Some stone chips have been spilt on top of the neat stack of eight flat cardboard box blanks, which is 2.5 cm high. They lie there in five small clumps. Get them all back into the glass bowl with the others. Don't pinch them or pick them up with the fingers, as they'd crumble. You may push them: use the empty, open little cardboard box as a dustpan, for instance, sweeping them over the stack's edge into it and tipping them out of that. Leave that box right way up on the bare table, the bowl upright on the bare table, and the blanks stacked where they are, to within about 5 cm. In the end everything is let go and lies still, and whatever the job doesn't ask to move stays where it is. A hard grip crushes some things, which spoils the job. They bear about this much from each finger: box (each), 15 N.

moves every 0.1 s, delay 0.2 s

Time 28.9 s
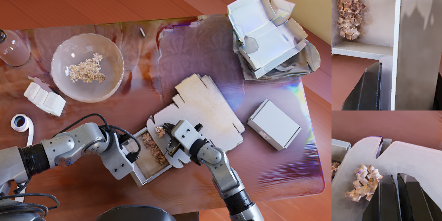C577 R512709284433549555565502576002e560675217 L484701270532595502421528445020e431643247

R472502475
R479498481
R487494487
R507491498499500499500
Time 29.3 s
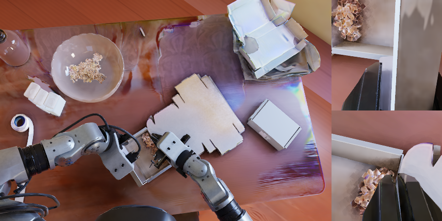C577 R503709277433550556565501576002e558677214 L484701270532595502421528445020e431643247

R522490506498502498500
R532489512497504499500
R533487513498504499500
R535487514498505499500
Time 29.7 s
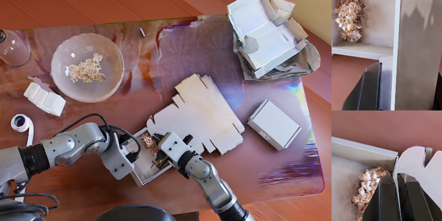C577 R506706277435551556565500576002e559676213 L484701270532595502421528445020e431643247

R535487515498505499500
R535487515497505499500
R536488515497505499500
R535490513497505499500
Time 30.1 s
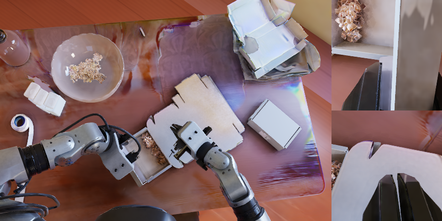C577 R519700284439553559569500572002e564672215 L484701270532595502421528445020e431643247

R525494509497504500500
R521496507497503500500
R519497507498503499500
R520497507498503499500
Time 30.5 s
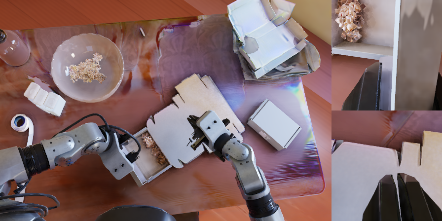C577 R529696288442555560573501569002e567669218 L484701270532595502421528445020e431643247

R517498505498503499500
R515498504498503499500
R513499503
R511499503
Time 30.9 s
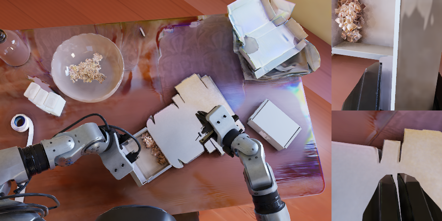C577 R534695291444556561574501567002e569667219 L484701270532595502421528445020e431643247

R510500503
R510499503
R510499503500502499500
R508499503
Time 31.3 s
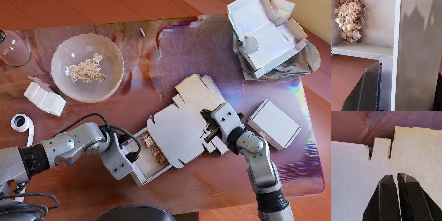C577 R537694292445557561575501566002e570666220 L484701270532595502421528445020e431643247

R505500502
R505501501
R504501500
R504501500
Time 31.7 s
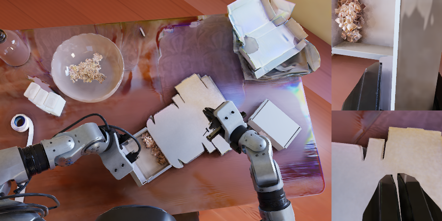C577 R539693293445557562575501566002e570666220 L484701270532595502421528445020e431643247

R503501500
R503501500
R502501499
R502501499
hold
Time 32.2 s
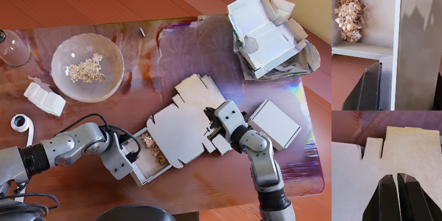C577 R539693293446557562576501565002e570666220 L484701270532595502421528445020e431643247

hold
hold
R500500500499500500540 L494497496502500497500
R500500500499500500540 L488495493504499495500
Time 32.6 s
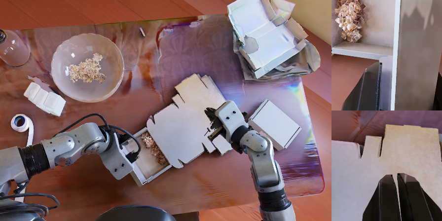C577 R540693293446557562576501565002e570666220 L484701270532595502421528445020e431643247

R499500500500500500540 L488481494506497492500
R499500500500500500540 L493469499508495490500
R499499500500500500535 L496461503509493489500
R499500500500500500519 L498458505508492488500
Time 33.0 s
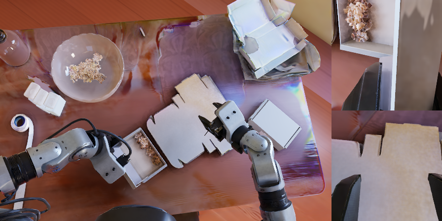C577 R540694293447558562576501565046e570665220 L480699269536593507424533444020e426640242

R499500500500500500506 L500468504506494491500
L499468505506493491500
L496466506506491490500
L495471506505492492500
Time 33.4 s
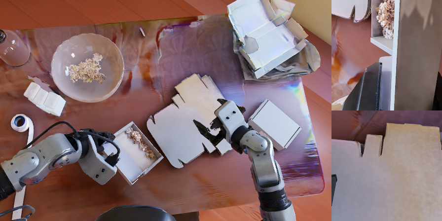C577 R540694293446558562576501565081e570665220 L478685271546586522435549442020e422633232

L488478508505491493500
L478482513506488494500
L480487511505489495500
L478494511504489496500
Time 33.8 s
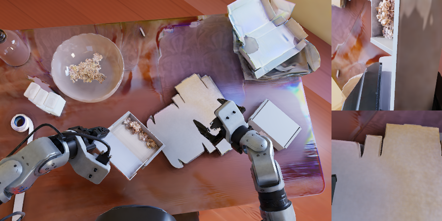C577 R540693293447558562576501565081e570665220 L474675274550580534446559440020e420629225

L474499512504489497500
L467501514503486498500
L478502509502492499500
L481503507501493499500
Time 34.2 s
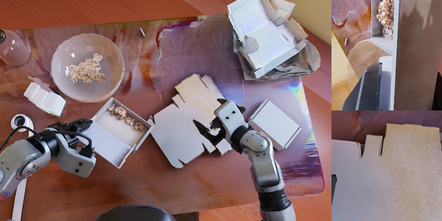C577 R539694293446558562576501565081e570665220 L467672277548575545456565438020e420627219

L482503507501493499500
L480503507501492499500
L483503506501493500500
L485503504501494500500
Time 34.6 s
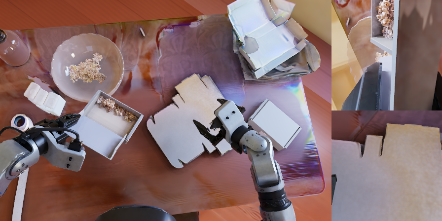C577 R539694293446558562576501565081e570666220 L460671281545572553464569437020e420626216

L487503503501495500500
L488503503500496500500
L490503503500496500500
L490503503500496500500
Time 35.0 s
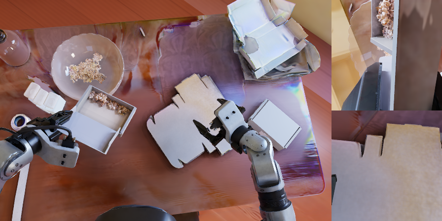C577 R539694293446558562576501565081e570666220 L456671282543570557468570436020e420626215

L490504502500496500500
L490504502499496501500
L492503500
L494503500
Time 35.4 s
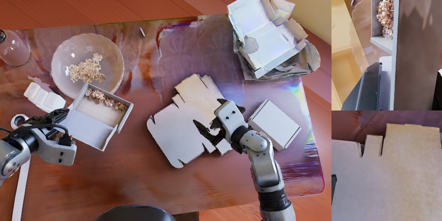C577 R539694293446558562576501565081e570666220 L455671283542570559470571437020e420626215

L495503500
L495503500
L496503500
L497502500
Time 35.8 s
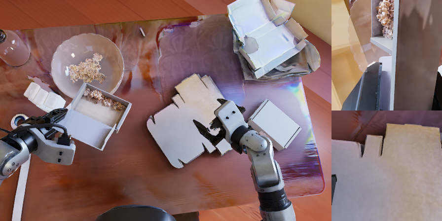C577 R539694293446558562576501565081e570666220 L454671284541570559470571436020e420626215

L498501500
L498501499
hold
hold
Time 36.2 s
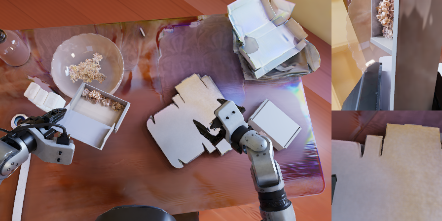C577 R539694293446558562576501565081e570666220 L453672284540571559471570435020e420625215

hold
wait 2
L492493510501498502500
L483485521503497505500
L481481525504496506500
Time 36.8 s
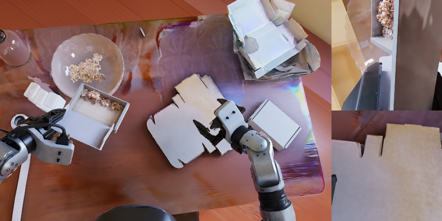C577 R539694293446558562576501565081e570666220 L452672284539571559471570435020e420626215

L481479526504496507500
L480478527504496508500
L481479526504496507500
L479477527505496509500
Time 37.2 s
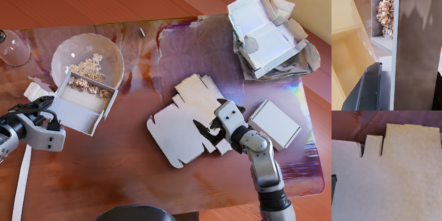C577 R539694293446558562576501565081e570666220 L446667291531572562469569435020e420627218

L479476529505497511500
L488478527507502514500
L495482522507505516500
L504487517507510518500
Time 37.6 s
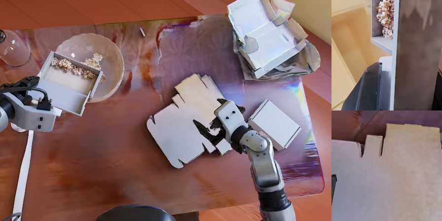C577 R539694293446558562576501565081e570666220 L440662299522573565465568436020e420628224

L508488516508512519500
L509489514508513520500
L510489514508513520500
L511489514508513520500
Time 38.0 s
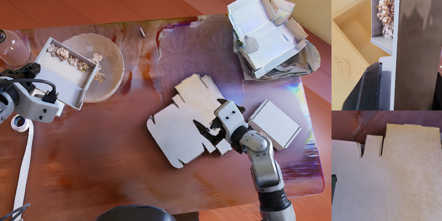C577 R539694293446558562576501565081e570666220 L440659306513573567442561446020e421629230

L511489514508513519500
L511489513508513519500
L511489513508513519500
L510489512509513518500
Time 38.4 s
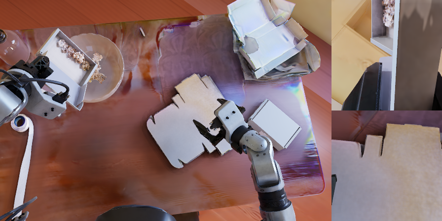C577 R539694293446558562576501565081e570666220 L443657309508571570424550459020e423629235

L509491511510513517500
L508493509512513515500
L508493508513513514500
L508494506515514512500
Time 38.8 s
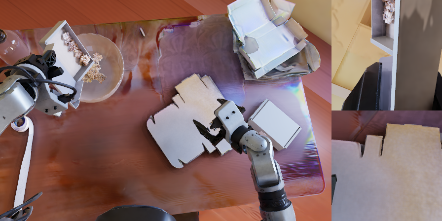C577 R539694293446558562576501565081e570666220 L446656313505566575408533477020e425629238

L505495505516513511500
L504495504518513509500
L505494503519514508500
L504494502520514506500
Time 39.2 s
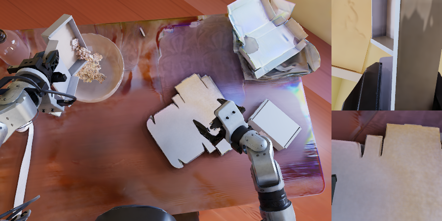C577 R539694293446558562576501565081e570666220 L447656315507557582403522493020e424630236

L503493500522515505500
L503493499523514503500
L503492498523514503500
L504489498524513502500
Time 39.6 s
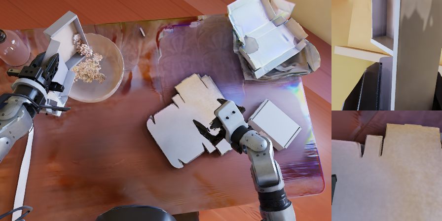C577 R539694293446558562576501565081e570666220 L447658314519539590402513514019e421632231

L504490497524512502500
L502489496525510501500
L502488495525509501500
L503488493525507500500
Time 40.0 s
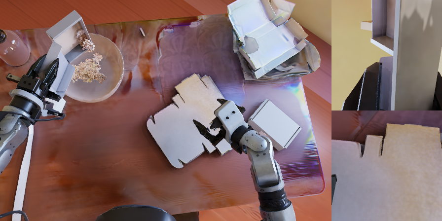C577 R539694293446558562576501565081e570666220 L447659313531518593405505531019e420634229

L503488493524506499500
L503488492524504499500
L503488491524503498500
L502487490523502498500
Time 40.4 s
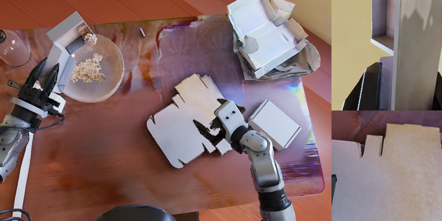C577 R539694293446558562576501565081e570666220 L448659311538495592408497538019e421640231

L501488491520502498500
L500488492517501499500
L501490493516501498500
L501490493516501498500
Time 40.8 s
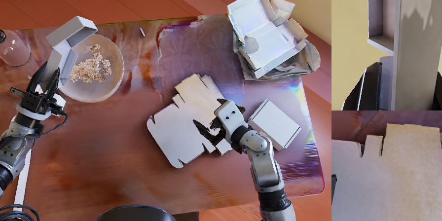C577 R539694293446558562576501565081e570666220 L448658308540474588408490539019e422648233

L500490492517501498500
L499491494512500499500
L498491497508499499500
L499492499504500500500
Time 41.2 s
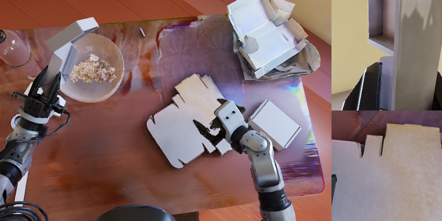C577 R539694293446558562576501565081e570666220 L449658305541460582409485539020e425654235

L500494500
L501495500
L500495500
L500496500
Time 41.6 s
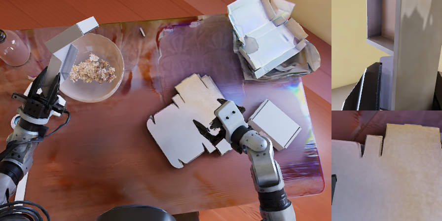C577 R539694293446558562576501565081e570666220 L449657305542457580409483538020e425655235

L500496500
L500497501
hold
hold
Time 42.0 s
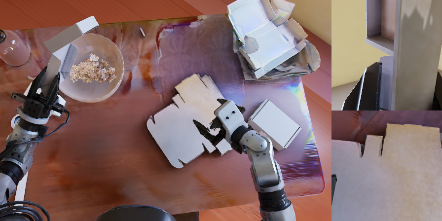C577 R539694293446558562576501565081e570666220 L449656305542456580409483538020e425655235

hold
hold
L504499500493503502500
L508498499486506505500
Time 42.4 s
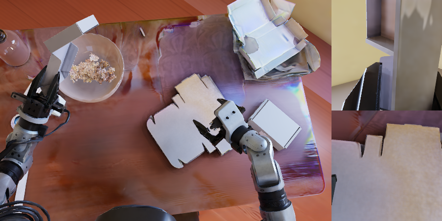C577 R539694293446558562576501565081e570666220 L449656305542456580409483538020e425654235

L511498498480509507500
L515503497477511507500
L516506497476512506500
L513505498477511506500
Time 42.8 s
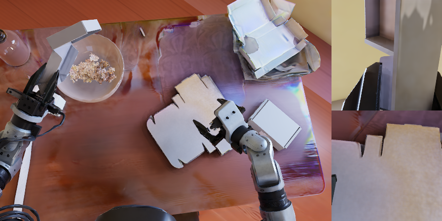C577 R539694293446558562576501565081e570666220 L450653305549470582413483546019e422646233

L512505497477510506500
L511504496477509506500
L510504494477508505500
L509506493476507504500
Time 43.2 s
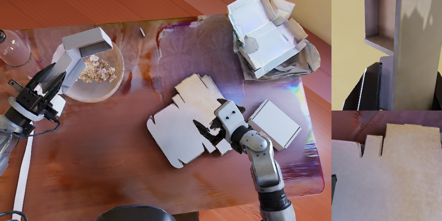C577 R539694293446558562576501565081e570666220 L454652305560495580420490559019e420636228

L508507491476506503500
L507508489476505503500
L505509487476504501500
L505510486476502500500
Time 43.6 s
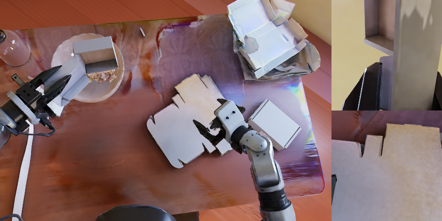C577 R539694293446558562576501565081e570666220 L457652303566515574425501566019e420631226

L503511484476500499500
L502512483476499499500
L501513481476497498500
L500514480476496497500
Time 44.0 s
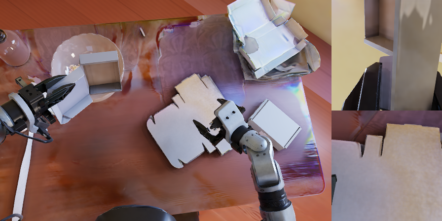C577 R539694293446558562576501565081e570666220 L459655298568537564427522565019e420629225

L499514479476495496500
L501514478475495496500
L500514480476495496500
L501515480476495497500
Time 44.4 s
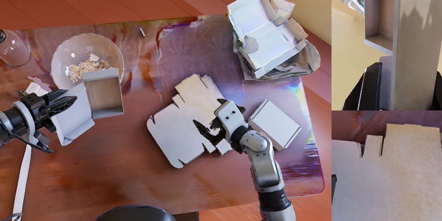C577 R539694293446558562576501565081e570666220 L460660292567551555426541553019e420628224

L501517482476494497500
L502518483476494498500
L502520485476493498500
L502523486476492499500
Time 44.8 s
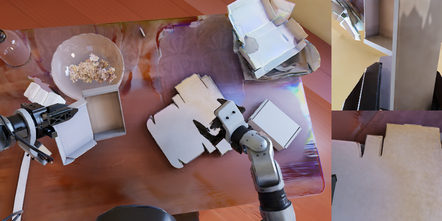C577 R539694293446558562576501565081e570666220 L460664285565562544424556534019e420628225

L502525488477491500500
L502527490477491501500
L502530491476491501500
L501531492476490501500
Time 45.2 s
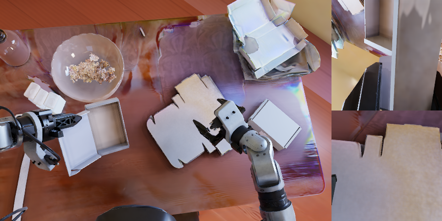C577 R539694293446558562576501565081e570666220 L460672282562572533422562511019e421629229

L501531492476489502500
L501531493477489502500
L502531493477489502500
L500531493477489503500
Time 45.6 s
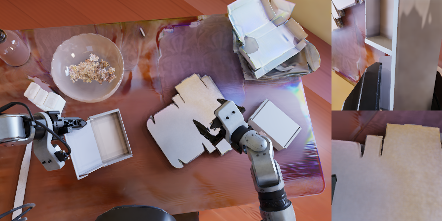C577 R539694293446558562576501565081e570666220 L461680280558579521421560489019e422632233

L499529495483492505500
L497526496489495506500
L497518497495498505500
L497516497494499509500
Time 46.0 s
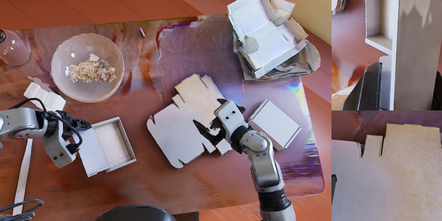C577 R539694293446558562576501565081e570666220 L462691278552585506421551466019e425636240

L496515497493499513500
L498511497494499511500
L499509497495500511500
L500509497494500511500
